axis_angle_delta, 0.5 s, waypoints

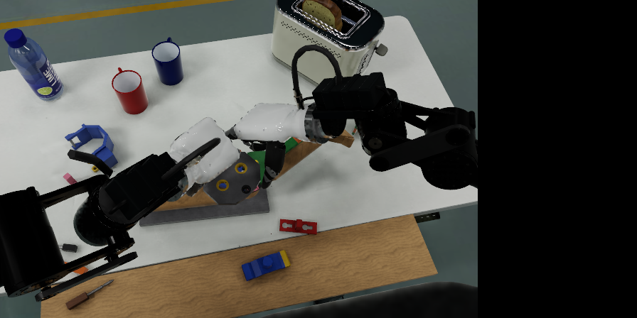R 397 -34 252, -44 56 -70, 80 59 -3, 87, tips -59 105 179, -55 207 187, -64 126 142, -82 132 131, -102 138 120. L 391 24 261, 4 -3 -100, 58 -81 5, 13, tips 20 128 183, 22 180 192, 28 136 142, 50 141 136, 71 145 129. Camera 98 30 867, 46 -8 -89, -17 -99 0

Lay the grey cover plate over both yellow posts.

right position: -0.3 0.3 -0.3; rotation: -0.36 0.83 0.44 0.3; gripper: 3.2; thumb: 0.0 0.3 0.0; index: -0.3 -0.7 0.3
left position: 0.0 0.0 0.0; rotation: -0.06 0.35 0.93 0.5; gripper: 0.0; thumb: 0.0 0.0 0.0; index: 0.0 0.0 0.0; middle: 0.0 0.0 0.0; ring: 0.0 0.0 0.0
